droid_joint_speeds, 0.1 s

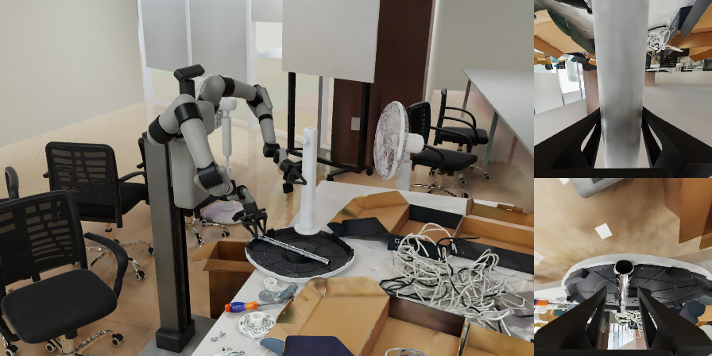R joints -39 17 -107 -102 -81 38 -79, 266 39 63, 41 -13 -90, 32 95 1, 47. L joints -59 62 -96 -114 -120 26 -28, 455 91 301, 87 -41 -27, 42 91 0, 52. Camera 914 -1655 968, -32 88 -34, 94 34 0

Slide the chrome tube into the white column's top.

[0.06, -0.03, 0.00, 0.09, 0.00, 0.00, 0.04, 0.47, 0.00, 0.00, 0.00, 0.00, 0.00, 0.00, 0.00, 0.88]
